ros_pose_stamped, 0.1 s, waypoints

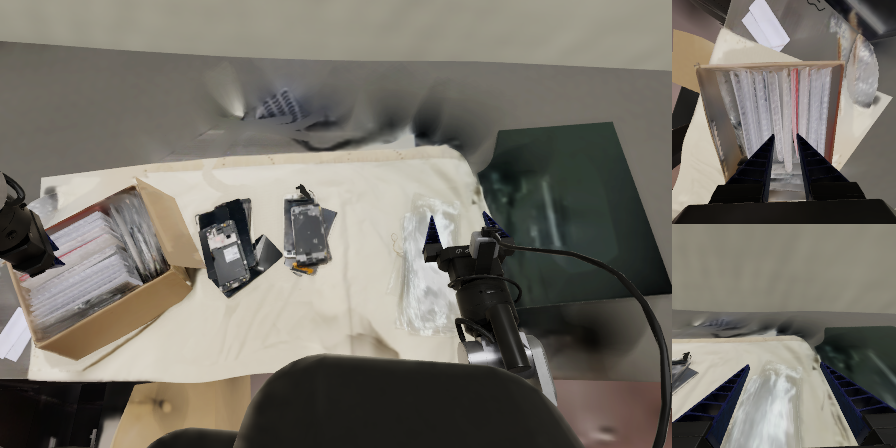R 442 -218 110, 96 14 -23, 15 -99 1, 103. L 311 550 122, -8 13 -99, 82 58 1, 34. Camera 146 8 871, 33 2 -94, 6 -100 0
right_pose: {position: {x: 0.4423, y: -0.2176, z: 0.1102}, orientation: {x: -0.782, y: -0.061, z: -0.619, w: 0.042}}
right_gripper: {position: 0.1034}
left_pose: {position: {x: 0.3108, y: 0.5499, z: 0.1218}, orientation: {x: -0.458, y: -0.886, z: -0.039, w: 0.067}}
left_gripper: {position: 0.0340}

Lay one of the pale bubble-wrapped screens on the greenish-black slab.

left_pose: {position: {x: 0.3123, y: 0.5503, z: 0.1147}, orientation: {x: -0.457, y: -0.886, z: -0.038, w: 0.069}}
left_gripper: {position: 0.0334}
